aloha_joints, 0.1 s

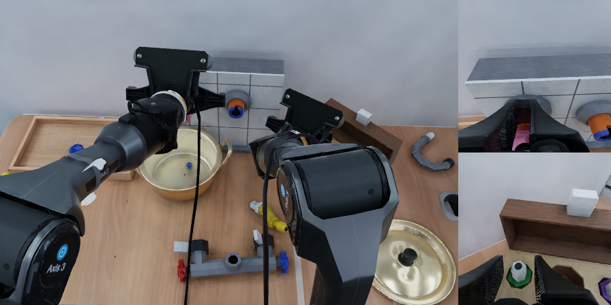R joints 11 103 -48 82 -40 -50, 431 -185 103, 73 -47 -50, -54 -84 1, 32. L joints -20 85 -52 86 15 -93, 431 79 209, 89 -1 -46, -2 -100 -2, 14. Camera -133 -41 702, 64 4 -77, 6 -100 0
[-0.344, 1.484, -0.913, 1.499, 0.256, -1.630, 0.15, 0.185, 1.790, -0.840, 1.431, -0.701, -0.864, 0.35]

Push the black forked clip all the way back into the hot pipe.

[-0.335, 1.496, -0.893, 1.619, 0.257, -1.764, 0.00, 0.185, 1.790, -0.840, 1.431, -0.701, -0.864, 0.34]
